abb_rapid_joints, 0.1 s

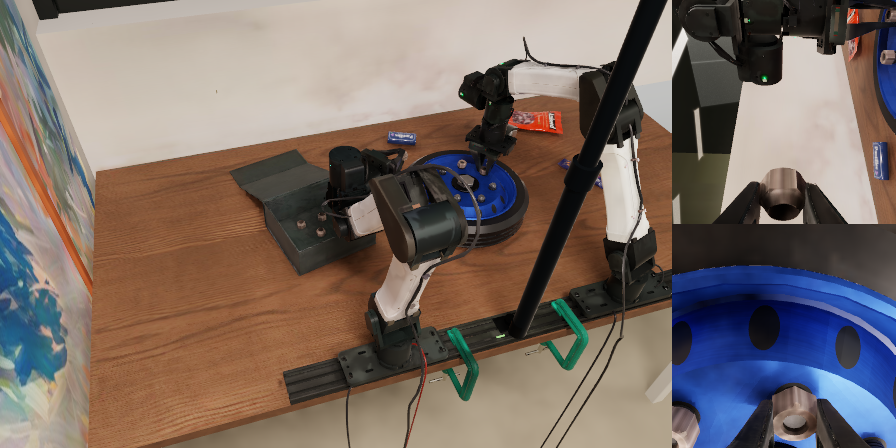R joints 18 120 100 -70 -1 71, 384 -132 94, -2 0 -100, -81 -58 2, 20. L joints 5 77 25 51 65 90, 317 130 232, 52 -86 -1, -3 0 -100, 20. Camera -487 511 912, 68 -21 -70, -29 -96 0
T_ROB_R: MoveAbsJ [18.0,120.1,100.1,-69.9,-1.1,70.9], vmax, fine, tool0;
T_ROB_R: g_MoveTo 19.9;
T_ROB_L: MoveAbsJ [4.8,76.9,24.6,51.3,64.7,90.0], vmax, fine, tool0;
T_ROB_L: g_MoveTo 19.7;

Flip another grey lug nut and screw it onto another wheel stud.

T_ROB_R: MoveAbsJ [18.0,120.2,100.3,-70.1,-1.1,71.1], vmax, fine, tool0;
T_ROB_R: g_MoveTo 17.3;
T_ROB_L: MoveAbsJ [4.5,76.8,24.5,51.2,64.4,90.0], vmax, fine, tool0;
T_ROB_L: g_MoveTo 13.5;
